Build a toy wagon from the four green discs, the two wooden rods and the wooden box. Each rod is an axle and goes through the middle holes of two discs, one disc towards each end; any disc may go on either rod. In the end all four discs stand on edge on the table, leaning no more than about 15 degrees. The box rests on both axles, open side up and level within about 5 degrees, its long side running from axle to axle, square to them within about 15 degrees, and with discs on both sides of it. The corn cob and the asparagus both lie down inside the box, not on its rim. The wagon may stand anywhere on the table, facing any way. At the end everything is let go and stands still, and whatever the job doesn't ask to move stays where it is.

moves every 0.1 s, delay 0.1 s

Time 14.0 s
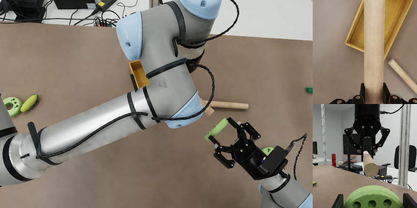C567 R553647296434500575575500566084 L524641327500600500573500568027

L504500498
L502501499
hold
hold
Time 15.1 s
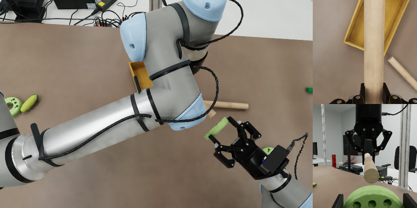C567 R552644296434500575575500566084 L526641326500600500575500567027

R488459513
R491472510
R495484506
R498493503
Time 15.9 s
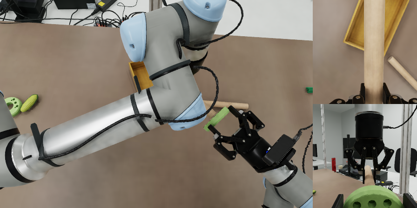C567 R549632300434500575575500566084 L526641326500600500575500567027

R500500501
R499500501
R498500502
R498500502
R497501503
R497501503
R497502503
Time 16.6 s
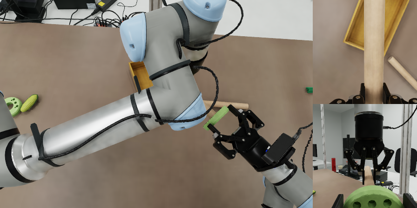C567 R548632300434500575575500566084 L526641326500600500575500567027

R497503504
R497503504
R498502504
R498502503
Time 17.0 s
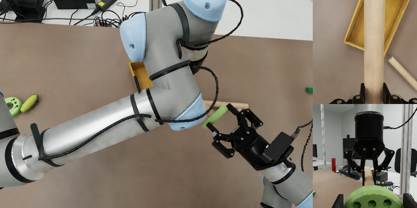C567 R547632301434500575575500566084 L526641326500600500575500567027

R498502503
R498502503
R499503502
R499503501
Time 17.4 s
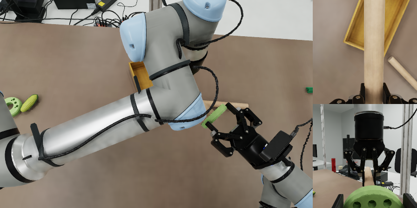C567 R547632302434500575575500566084 L526641326500600500575500567027

R500503501
R500503500
R500502500
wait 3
R496501504
R493501508
R489500512
R487500515
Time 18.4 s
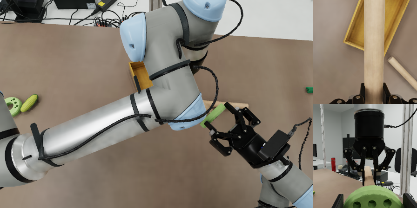C567 R546633303434500575575500566084 L525641326500600500575500567027

R487500515
R488500514
R491499511
R493499509
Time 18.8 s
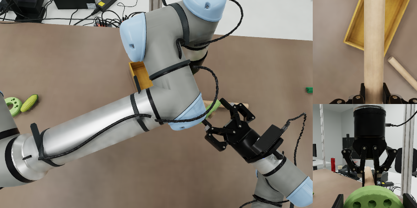C567 R543633306434500575575500566084 L525641326500600500575500567027

R495499506
R497499505
R498499503501500500514
R499499502
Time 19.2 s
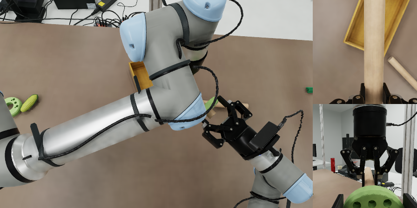C567 R542633308434500575575500566084 L525641326500600500575500567027

hold
hold
hold
hold
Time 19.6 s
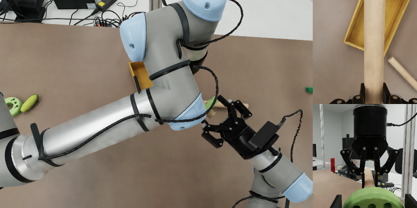C567 R541633308434500575575500566087 L525641326500600500575500567027

R507491492
R514482485
R521473477
R524467471
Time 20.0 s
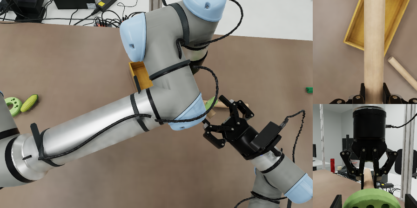C567 R543631307434500575575499566087 L525641326500600500575500567027

R519473476
R514480483
R508488490
R504494494
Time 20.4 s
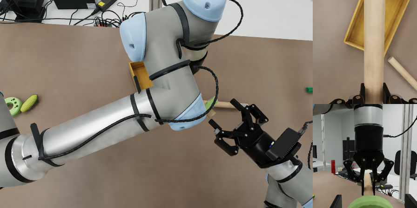C567 R548625302434499575575499566087 L525641326500600500575500567027

R501497497
R500498498
hold
hold
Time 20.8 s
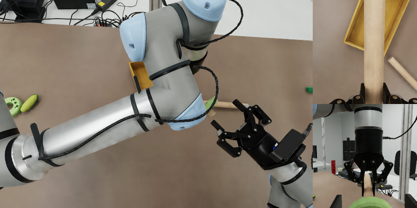C567 R548624301434500575575499566087 L525641326500600500575500567027

hold
hold
R500503501499499499500
R499510502498499495500
R499521504497498490500
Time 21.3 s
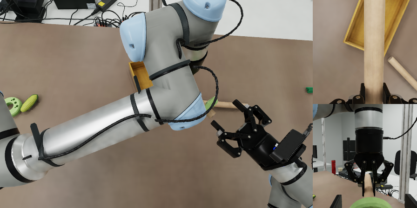C567 R548624301434500575575499566087 L525641326500600500575500567027

R501535507495497483500
R504550509493496476500
R511566511490495469500
R522581512486495464500
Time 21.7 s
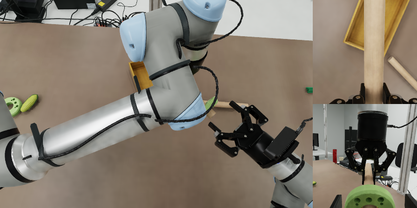C567 R548631302432511573573493568087 L525641326500600500575500567027

R536594511482496460500
R553603509477497457500
R570608504472499456500
R587609497468501456500
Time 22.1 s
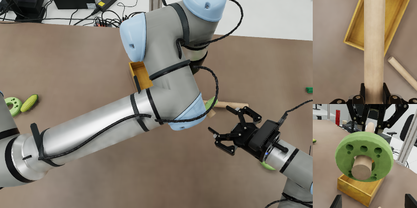C567 R555652304438542567565480573087 L525641326500600500575500567027

R573582496474502467500
R584577488472504469500
R592571481470507471500
R604569472466510471500
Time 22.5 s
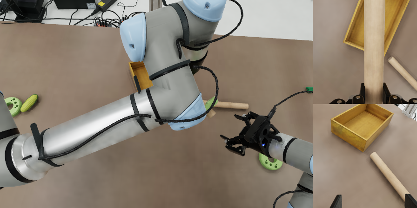C567 R573675303458573553560479577087 L525641326500600500575500567027

R612563463463512472500
R588545469471511479500
R585536464471512481500
R579528462472513484500
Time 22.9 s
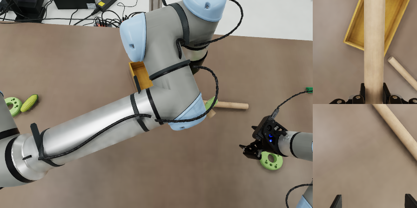C567 R597690296480593532562487577087 L525641326500600500575500567027

R577523459472514485500
R570517459474515487500
R559512464478513490500
R543507472484511493500
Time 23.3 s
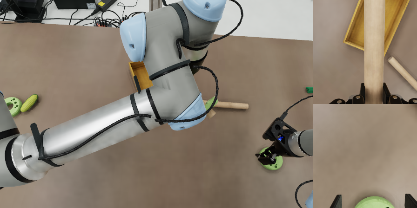C567 R615697286495599512570495572087 L525641326500600500575500567027

R528503482489507496500
R516501489494504498500
R508500495497502499500
R504500498
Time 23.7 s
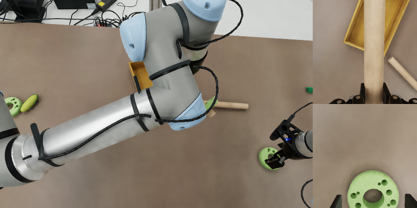C567 R623698281500600501574500567087 L525641326500600500575500567027

R502500500
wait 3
R498502504 L500500500500505500490
R494505507 L500499500500510500490
R492508511 L500500500500524500490
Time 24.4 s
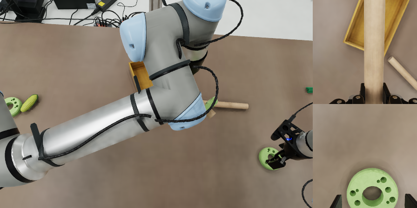C567 R624698281500600500575500567087 L525641326500600500575500566027

R491510512 L500500500500534500490
R492509510 L500499500500532500490
R493510509 L500499500500544500490
R493511508 L501499500500551500490
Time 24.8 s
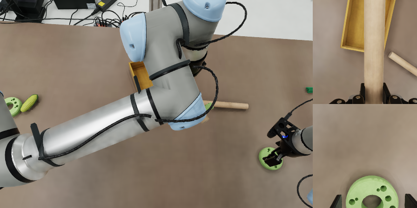C567 R622699283500600500575500567087 L525642326499600500588500547027

R494512507 L501499500500554500490
R496513505 L501498500500558500490
R498513502 L501498500500558500490
R499513500 L501498500500556500490
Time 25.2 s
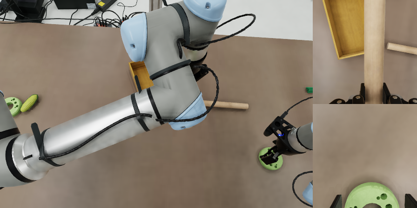C567 R621702285500600500575500567087 L525642326499600500600501506027

R500511499 L501498500500549500490
R501511498 L501498501500545500490
R501510498 L501498501500541500490
R502509498 L501498501500538500490
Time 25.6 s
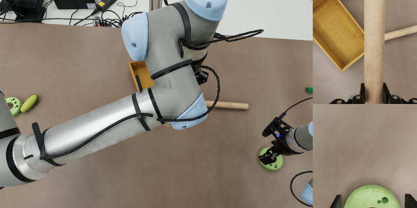C567 R621704285500600500575500567087 L525642326500600500593500464027

R502508497 L500498500500535500490
R502508497 L500498500500532500490
R502507497 L500499500500529500490
R502507497 L501499500500523500490
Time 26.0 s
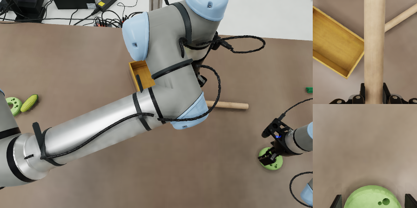C567 R621706284500600500575500567087 L525642326499600500578500438027

R502506497 L501498500500523500490
R502506497 L501498500500524500490
R502506498 L501499500500526500490
R503506498 L501499500500527500490
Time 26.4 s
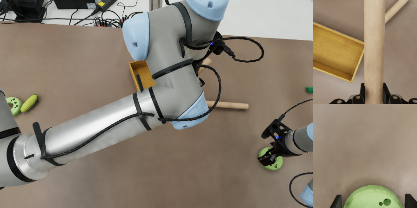C567 R621707284500600500575500567087 L525642326499600500564500423027

R503506498 L501499500500528500490
R503505497 L501499500500528500490
R502505497 L501499500500528500490
R502505497 L502499500500537500490
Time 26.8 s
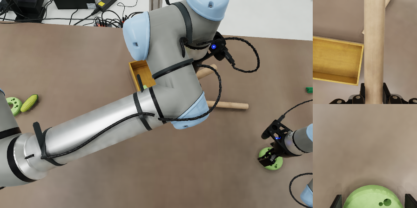C567 R622708284500600500575500567087 L525642326499600500545500411027

R502505497 L502499499500546500490
R502506497 L502499499500554500490
R502505498 L502499499500568500490
R502505498 L502499498500579500490
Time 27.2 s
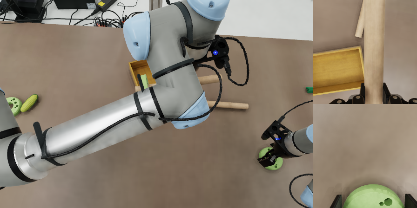C567 R622708283500600500575500567087 L525641327499600500511500401027

R502504498 L502499498500579500490
R502503499 L502499498500575500490
R501503499 L502499498500560499490
R501502499 L502499498499546500490
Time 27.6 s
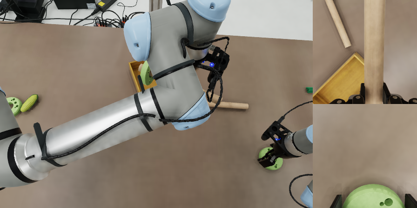C567 R622709283500600500575500567087 L525641327499600500451500413027

R501502499 L501500498499530500490
L501501498499518500490
L500501498500509500490
L501501498500504500490
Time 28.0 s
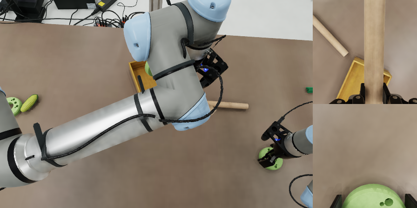C567 R622709283500600500575500567087 L525641327500600500427500432027

hold
hold
hold
hold
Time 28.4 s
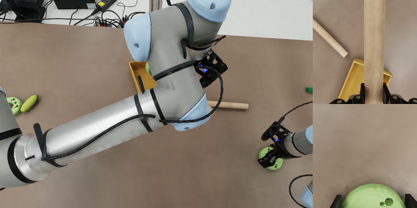C567 R623710283500600500575500566087 L525641326500600500425500433027

R500499500500500500474
R500499500500500500474
R500499500500500500474
hold
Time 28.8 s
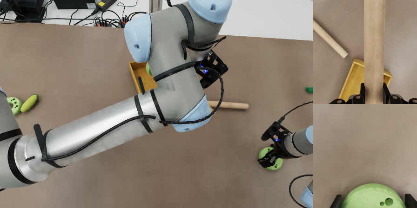C567 R623710283500600500575500566087 L526641326500600500425500433027

R499498500
R499498500
R499495500
R499491500
R494480502503500503490
R490470503506500506490
R477463505512500511490
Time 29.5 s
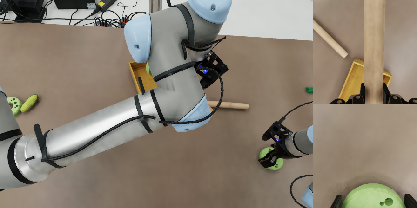C567 R622708283500600501575500566087 L526641326500600500425500433027

R464458508517500516490
R454456510521500519490
R447455510523500521490
R443454510524500522490
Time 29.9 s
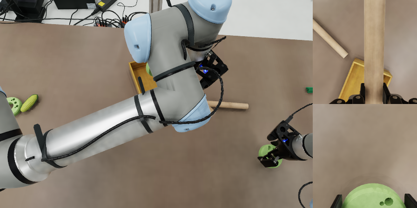C567 R616699284489599513575500566087 L526641326500600500425500433027

R442453510525500523490
R441453510525500523490
R441452510525500524490
R442452510525500524490
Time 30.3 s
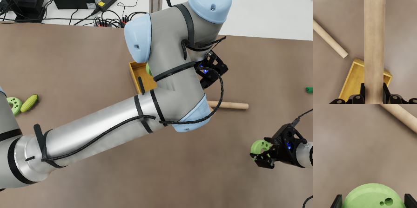C567 R602688287472590533575499567087 L526641326500600500425500433027

R442452509525500524490
R442452509525500524490
R442452509525500524490
R443453509525500524490
